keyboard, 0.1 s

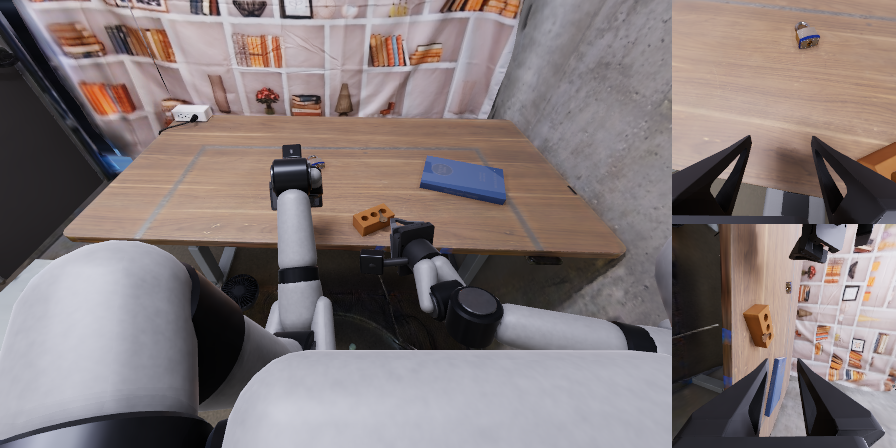R 126 422 390, -25 30 92, -8 -95 29, 34. L -98 455 528, -8 75 66, 99 0 11, 73. Base. Camera 541, 0 72 69, 100 0 0

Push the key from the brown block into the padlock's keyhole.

B 5 0 0.0
